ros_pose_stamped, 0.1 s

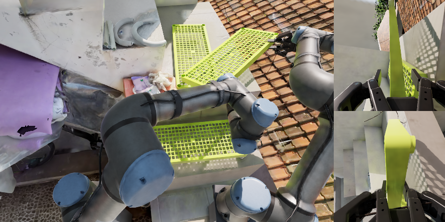R 721 -534 388, 31 92 -24, -14 -20 -97, 32. L 429 -297 385, 99 -7 -12, -13 -18 -97, 60. Camera -153 -29 1019, 57 2 -82, 3 -100 0
right_pose: {position: {x: 0.7207, y: -0.5340, z: 0.3885}, orientation: {x: -0.772, y: 0.152, z: -0.082, w: 0.612}}
right_gripper: {position: 0.0316}
left_pose: {position: {x: 0.4286, y: -0.2969, z: 0.3845}, orientation: {x: -0.560, y: 0.497, z: -0.526, w: 0.403}}
left_gripper: {position: 0.0597}

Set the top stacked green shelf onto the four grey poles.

right_gripper: {position: 0.0003}
left_pose: {position: {x: 0.4389, y: -0.2976, z: 0.3824}, orientation: {x: -0.557, y: 0.493, z: -0.531, w: 0.405}}
left_gripper: {position: 0.0600}
